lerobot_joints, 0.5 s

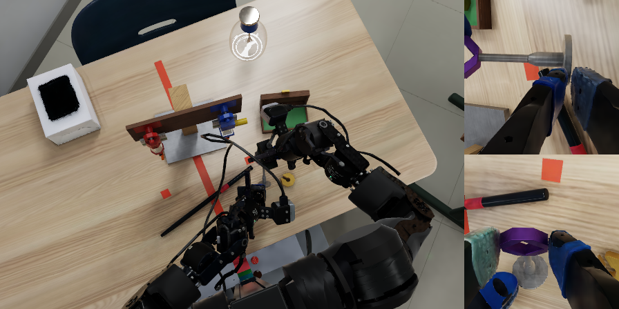R joints 10 39 -25 89 65 -13 -64, 267 -140 91, 18 39 -90, 2 -92 -39, 26. L joints -15 -10 73 82 32 -21 31, 207 -110 63, 41 -54 -73, -76 24 -60, 4. Camera 76 21 1105, 21 -9 -97, -39 -92 0
{"right_j1.pos": 10.2, "right_j2.pos": 38.9, "right_j3.pos": -24.8, "right_j4.pos": 88.6, "right_j5.pos": 64.7, "right_j6.pos": -13.0, "right_j7.pos": -64.4, "right_grip.pos": 28, "left_j1.pos": -15.5, "left_j2.pos": -9.8, "left_j3.pos": 72.6, "left_j4.pos": 82.2, "left_j5.pos": 32.1, "left_j6.pos": -21.1, "left_j7.pos": 30.6, "left_grip.pos": 4}

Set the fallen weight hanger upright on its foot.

{"right_j1.pos": 10.2, "right_j2.pos": 38.9, "right_j3.pos": -24.6, "right_j4.pos": 88.3, "right_j5.pos": 64.6, "right_j6.pos": -12.7, "right_j7.pos": -64.6, "right_grip.pos": 12, "left_j1.pos": -15.4, "left_j2.pos": -10.0, "left_j3.pos": 72.5, "left_j4.pos": 82.4, "left_j5.pos": 32.1, "left_j6.pos": -21.2, "left_j7.pos": 30.6, "left_grip.pos": 19}
